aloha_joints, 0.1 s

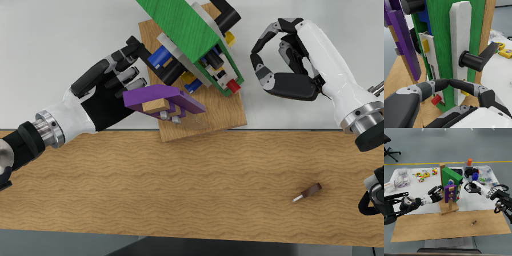R joints 27 -23 53 79 -58 10 -7, 461 -89 228, 3 97 -23, 100 -5 -7, 0, tips -4 126 200, -3 147 204, -13 120 143, -34 125 144, -52 130 146. L joints -45 34 -18 -95 -52 21 -7, 462 68 226, 71 -65 26, 30 -6 -95, 17, tips 11 117 205, 12 155 209, 20 119 144, 41 125 145, 59 131 146. Camera 317 -162 859, 6 22 -97, 12 -97 -21
[-0.792, 0.588, -0.310, -1.657, -0.916, 0.365, -0.130, 0.16, 0.011, 0.117, 0.205, 0.012, 0.155, 0.209, 0.020, 0.119, 0.144, 0.041, 0.125, 0.145, 0.059, 0.131, 0.146, 0.464, -0.397, 0.927, 1.386, -1.008, 0.167, -0.116, 0.00, -0.004, 0.126, 0.200, -0.003, 0.147, 0.204, -0.013, 0.120, 0.143, -0.034, 0.125, 0.144, -0.052, 0.130, 0.146]

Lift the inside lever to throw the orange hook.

[-0.787, 0.607, -0.314, -1.643, -0.912, 0.346, -0.124, 0.00, 0.011, 0.117, 0.205, 0.012, 0.155, 0.209, 0.020, 0.119, 0.144, 0.041, 0.125, 0.145, 0.059, 0.131, 0.146, 0.573, -0.384, 0.922, 1.311, -0.986, 0.277, -0.097, 0.00, -0.004, 0.126, 0.200, -0.003, 0.147, 0.204, -0.013, 0.120, 0.143, -0.034, 0.125, 0.144, -0.052, 0.130, 0.146]
